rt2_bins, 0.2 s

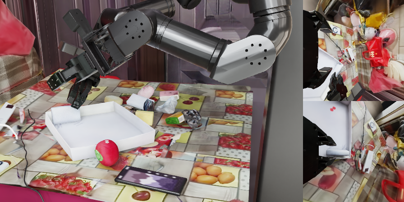R 517 41 69, 39 36 -85, 67 -74 0, 39. L 462 227 197, 81 -13 -58, -16 -99 -1, 107. Camera -21 1116 510, 23 -91 -35, -97 -25 1

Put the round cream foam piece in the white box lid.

0 128 128 127 128 128 128 161 128 128 128 128 128 128 0
